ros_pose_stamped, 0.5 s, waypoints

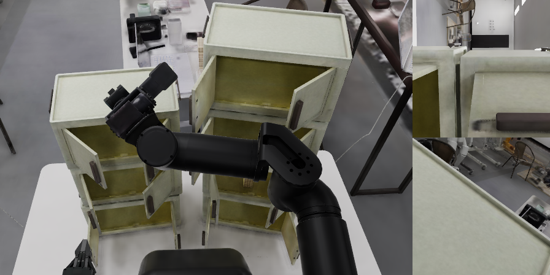R 594 185 572, 81 32 -50, -21 -63 -75, 0. L 420 322 150, 100 1 7, 1 -100 -2, 0. Camera -121 -9 1188, 69 -2 -72, -1 -100 2
right_pose: {position: {x: 0.5945, y: 0.1848, z: 0.5721}, orientation: {x: -0.818, y: 0.282, z: -0.379, w: 0.328}}
right_gripper: {position: 0.0000}
left_pose: {position: {x: 0.4198, y: 0.3217, z: 0.1503}, orientation: {x: -0.683, y: 0.003, z: -0.730, w: 0.009}}
left_gripper: {position: 0.0000}

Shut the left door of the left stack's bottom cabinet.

right_pose: {position: {x: 0.5933, y: 0.1839, z: 0.5632}, orientation: {x: -0.822, y: 0.283, z: -0.376, w: 0.322}}
left_pose: {position: {x: 0.5068, y: 0.2410, z: 0.1462}, orientation: {x: -0.682, y: -0.002, z: -0.731, w: -0.001}}
